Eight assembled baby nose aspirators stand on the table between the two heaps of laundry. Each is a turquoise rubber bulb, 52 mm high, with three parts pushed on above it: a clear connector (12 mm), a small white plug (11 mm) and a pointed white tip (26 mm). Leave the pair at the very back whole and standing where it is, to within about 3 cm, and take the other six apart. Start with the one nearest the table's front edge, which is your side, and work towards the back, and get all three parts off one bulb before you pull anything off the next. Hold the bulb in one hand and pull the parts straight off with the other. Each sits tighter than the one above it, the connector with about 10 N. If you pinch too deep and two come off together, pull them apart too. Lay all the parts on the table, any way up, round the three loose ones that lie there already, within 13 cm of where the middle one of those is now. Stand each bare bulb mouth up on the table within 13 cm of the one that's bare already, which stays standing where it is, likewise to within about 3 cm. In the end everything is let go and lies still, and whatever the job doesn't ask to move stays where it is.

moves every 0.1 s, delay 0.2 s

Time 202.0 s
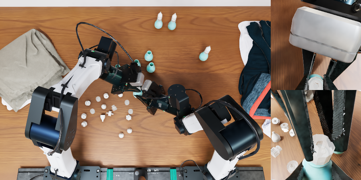C570 R500707323418536544548501588027 L505697322575564483481496402019

R514534496493505490490 L501462506507500497490
R515536496493506489490 L501461507507500496490
R516537496492506489490 L501459507507500495490
R517538496492506489490 L501458507507500494490
R518540495491507489490 L501457507508500494490
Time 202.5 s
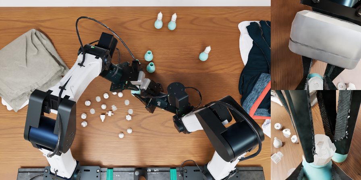C570 R498705323416533543546499589027 L503694322570569483481496402019

R519542494490507489490 L501456507508500493490
R519543495490507489490 L501455507508500493490
R520544495490507488490 L502457507508500492490
R520546495489508488490 L502459507508500492490
R521547494489508488490 L503460506508499491490
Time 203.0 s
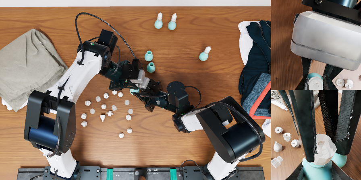C570 R497702324415531543545497589027 L502692323568571483481496402019

R521547494488508488490 L503460507508499491490
R521547494488508488490 L503460506507499491490
R521547494488508488490 L503460506507499491490
R522549493487509488490 L504463506507499491490
R523554492486509487490 L504468505506500491490
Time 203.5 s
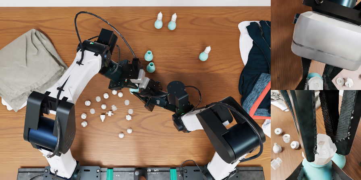C570 R497701324415529544544495590027 L502690323568572484480497402019

R523557491484509487490 L505477504503500492490
R510518502497505495490 L501513498495501500490
R503498507502503499490 L497540497489500506490
R500497504 L496542498490500508490
R499497502 L496534497492500507490
